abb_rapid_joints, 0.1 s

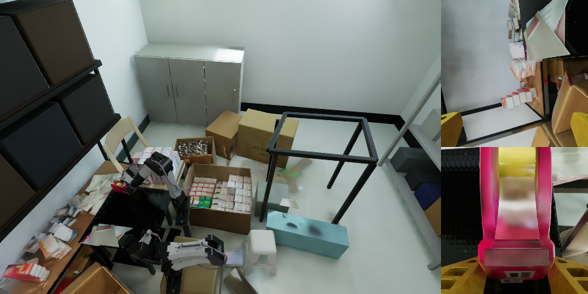R joints -28 103 47 4 -9 -12, 382 -352 42, 62 -13 -77, -22 -98 -1, 46. L joints 1 24 17 -18 30 102, 231 111 184, 80 -47 -36, -32 18 -93, 84. Camera -229 623 1300, -1 -74 -67, -100 1 0
T_ROB_R: MoveAbsJ [-27.8,103.3,47.5,3.8,-9.2,-11.7], vmax, fine, tool0;
T_ROB_R: g_MoveTo 45.9;
T_ROB_L: MoveAbsJ [1.4,23.8,16.6,-17.6,29.8,102.5], vmax, fine, tool0;
T_ROB_L: g_MoveTo 84.3;

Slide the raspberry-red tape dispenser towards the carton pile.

T_ROB_R: MoveAbsJ [-27.8,100.2,44.1,4.0,-9.2,-11.7], vmax, fine, tool0;
T_ROB_R: g_MoveTo 26.5;
T_ROB_L: g_MoveTo 85.8;
